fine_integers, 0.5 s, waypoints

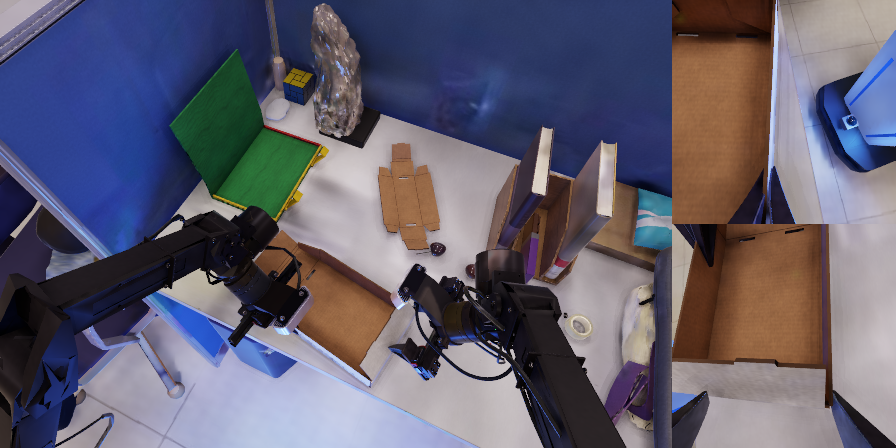R 403 -135 60, 3 62 -78, 93 -30 -21, 88. L 366 48 29, -24 -64 -73, -93 35 -1, 2. Camera 166 -77 747, 50 13 -86, 24 -97 0
40280,-13529,5958,-21139,-14235,-5327,8780,36616,4850,2933,14010,-20380,5602,243

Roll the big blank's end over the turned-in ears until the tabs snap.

40158,-12172,4968,-23629,-12536,-6896,8779,36751,4997,2454,14249,-20501,5390,0
